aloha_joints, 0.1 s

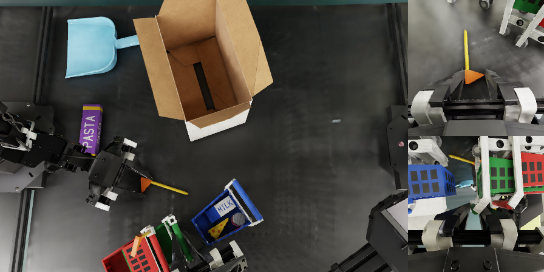R joints 38 48 -32 -60 86 -66, -195 66 130, 72 49 -49, -50 86 11, 11. L joints -10 12 72 -169 45 179, -82 168 13, -27 -73 -63, -94 35 -1, 33. Camera -165 8 802, 24 3 -97, 1 -100 -3
[-0.171, 0.210, 1.256, -2.951, 0.785, 3.131, 0.48, 0.666, 0.842, -0.558, -1.054, 1.495, -1.151, 0.16]

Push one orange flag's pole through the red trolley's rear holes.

[-0.164, 0.216, 1.251, -2.949, 0.772, 3.131, 0.33, 0.662, 0.867, -0.604, -1.039, 1.520, -1.210, 0.00]
